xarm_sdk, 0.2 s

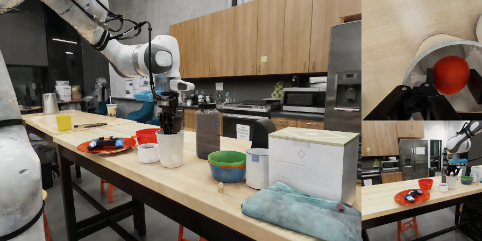R 495 -29 91, -1 0 -100, 51 86 0, 44. Camera -180 -481 282, 85 51 -15, 51 -86 -4
arm.set_servo_cartesian([494.7, -29.3, 90.9, -180.0, -0.4, 149.5])
arm.set_gripper_position(417)

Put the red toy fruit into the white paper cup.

arm.set_servo_cartesian([494.7, -29.3, 90.8, -180.0, -0.4, 149.5])
arm.set_gripper_position(542)
